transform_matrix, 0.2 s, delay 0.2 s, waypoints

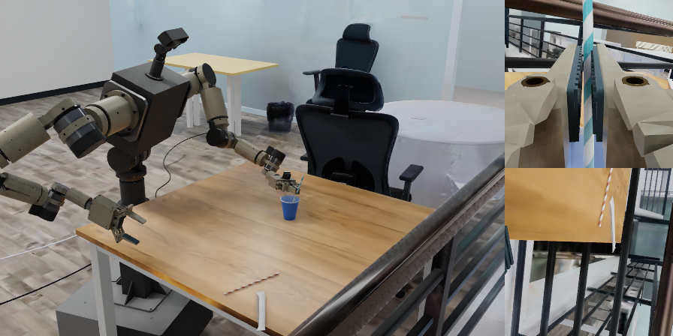R 223 -447 104, 93 1 -36, 36 0 93, 76. L 596 17 119, 61 -78 14, -79 -60 14, 5. Camera 1062 -1740 869, -32 88 -34, 94 34 0
right matrix: -0.009 0.365 0.931 0.223 1.000 0.000 0.009 -0.447 0.004 0.931 -0.365 0.104; gripper: 0.076
left matrix: 0.029 -0.790 0.612 0.596 0.200 -0.595 -0.778 0.017 0.979 0.145 0.141 0.119; gripper: 0.005

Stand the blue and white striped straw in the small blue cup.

right gripper: 0.074
left matrix: 0.031 -0.790 0.612 0.598 0.199 -0.595 -0.778 0.017 0.979 0.146 0.139 0.119
